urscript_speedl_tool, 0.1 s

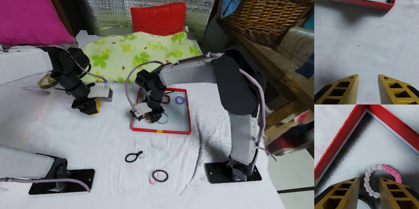R -17 519 328, -20 97 -16, -58 2 81, 26. L -226 426 313, 27 96 2, 11 -2 -99, 25. Camera 542, 3 78 62, 100 -4 0

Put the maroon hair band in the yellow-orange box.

speedl(in_tool([-0.003, 0.002, 0.000, -0.02, 0.00, 0.03]), a=5) # right
rq_move(183) # right
speedl(in_tool([0.000, 0.000, 0.000, 0.00, 0.00, 0.00]), a=5) # left
rq_move(184) # left
